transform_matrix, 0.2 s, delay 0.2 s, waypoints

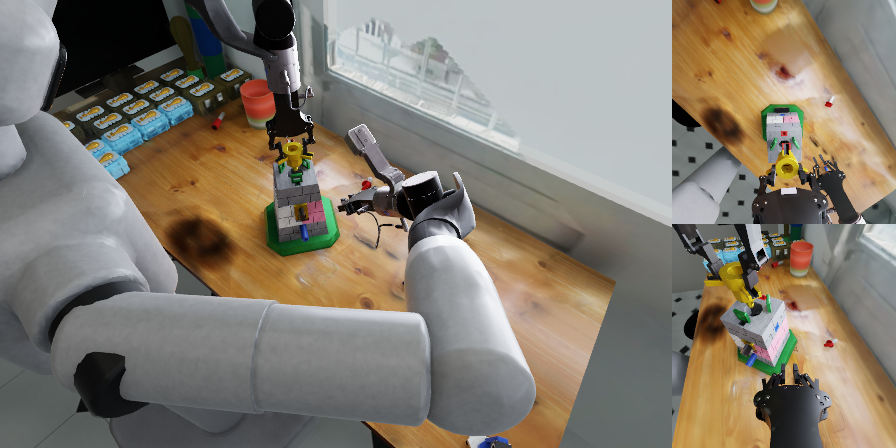R 459 -100 148, 13 75 -65, 99 -17 0, 14. L 406 12 263, 0 -2 -100, 83 -55 1, 42. Camera 49 -447 735, 45 43 -78, 69 -73 0
right matrix: 0.108 0.986 0.130 0.459 0.639 -0.169 0.750 -0.100 0.762 0.002 -0.648 0.148; gripper: 0.014
left matrix: 0.552 0.834 -0.001 0.406 0.834 -0.552 -0.022 0.012 -0.019 0.011 -1.000 0.263; gripper: 0.042

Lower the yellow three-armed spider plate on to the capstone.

right matrix: 0.102 0.986 0.129 0.459 0.645 -0.164 0.746 -0.100 0.757 0.007 -0.653 0.148; gripper: 0.015
left matrix: 0.555 0.832 -0.003 0.406 0.832 -0.555 -0.012 0.014 -0.012 0.004 -1.000 0.258; gripper: 0.000
